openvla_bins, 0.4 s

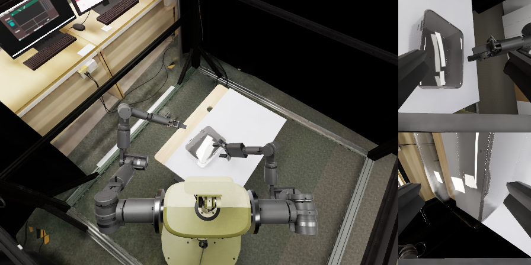R 107 110 1357, -72 5 69, 47 76 44, 78. L -93 -30 1261, 85 26 46, 46 3 -89, 78. Camera 1387, 1 -46 -89

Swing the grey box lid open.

129 133 135 128 128 127 255 128 128 128 128 128 128 255
